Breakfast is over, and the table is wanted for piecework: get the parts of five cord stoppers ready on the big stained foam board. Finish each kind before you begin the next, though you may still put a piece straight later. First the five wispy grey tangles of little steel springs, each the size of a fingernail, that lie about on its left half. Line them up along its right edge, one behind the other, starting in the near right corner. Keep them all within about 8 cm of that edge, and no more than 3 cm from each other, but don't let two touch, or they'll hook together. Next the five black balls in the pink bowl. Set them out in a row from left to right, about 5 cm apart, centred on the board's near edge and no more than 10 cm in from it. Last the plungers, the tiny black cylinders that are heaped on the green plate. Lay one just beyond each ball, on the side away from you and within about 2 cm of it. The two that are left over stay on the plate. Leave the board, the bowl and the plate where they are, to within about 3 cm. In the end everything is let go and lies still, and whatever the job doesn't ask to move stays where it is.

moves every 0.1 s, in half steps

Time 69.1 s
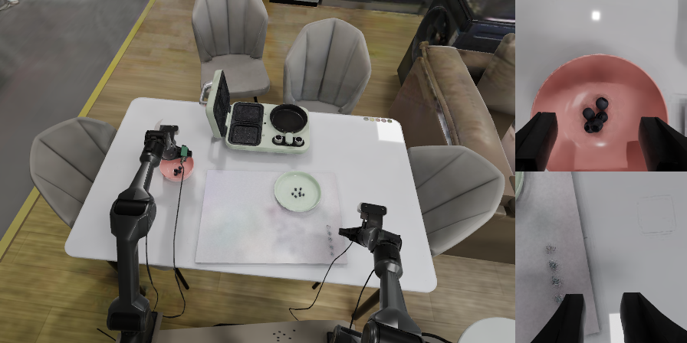C556 R585723345510588546598500480023 L427735422500593536600501496056

L505486514496502498500
L505466508500502498500
L506452503504502498500
L506432501506502497500
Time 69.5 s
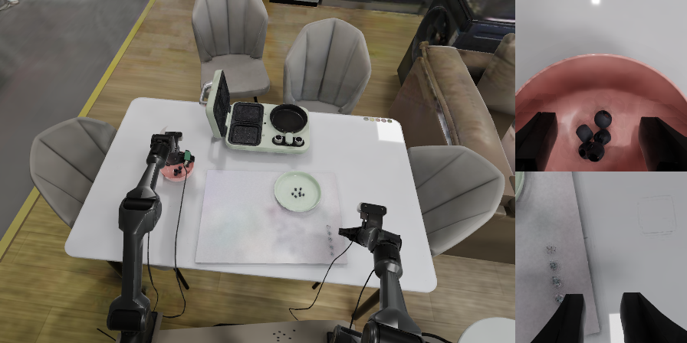C556 R585723345510588546598500480023 L427748425500595530600501496056

L506418499508502497500
L506404497510504499500
L506396495510502499500
L504394496510502499500
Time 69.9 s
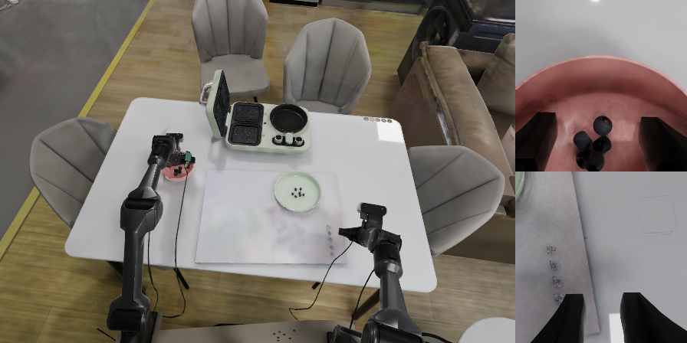C556 R585723345510588546598500480023 L427750425501596529600501496056

L504394496510502497500
L505394493510502499500
L505394493512502499500
L503400494512502499500
